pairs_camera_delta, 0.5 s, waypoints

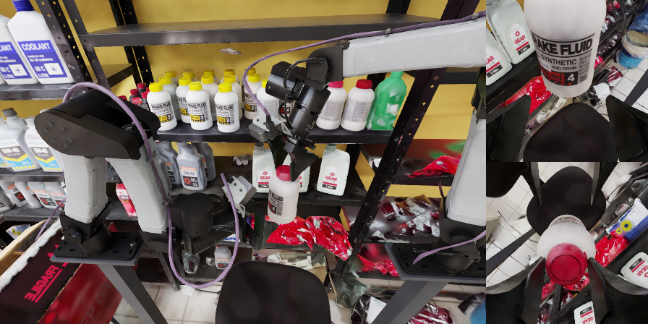R 101 21 529, -41 88 24, -58 -46 67, 47. L 49 129 557, 81 -30 49, 58 48 -66, 85. Camera 375, -4 -80 -59

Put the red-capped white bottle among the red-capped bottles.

R: position x=+0 y=+1 z=+2 rotation rx=+0.2 ry=+0.0 rz=+0.1 grip=-44 | L: position x=+57 y=-34 z=+29 rotation rx=-0.6 ry=-0.6 rz=+0.4 grip=-1
